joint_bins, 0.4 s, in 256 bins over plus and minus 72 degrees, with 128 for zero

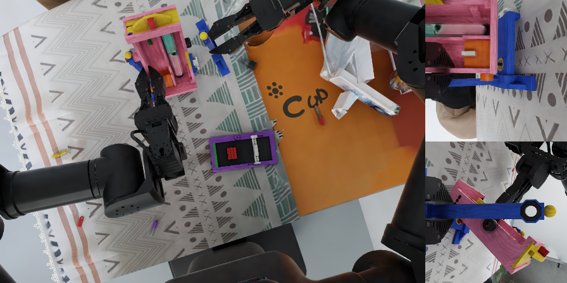R joints -93 -41 148 -62 -89 -52 65, 487 -132 134, -11 90 -43, 97 18 13, 20. L joints -80 35 -110 -126 -86 15 -89, 466 36 139, 88 -4 -48, 5 100 0, 7. Camera 271 -55 808, -1 -1 -100, -31 -95 1

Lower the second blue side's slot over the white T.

147 126 114 129 117 131 125 0 128 128 128 128 128 128 128 0
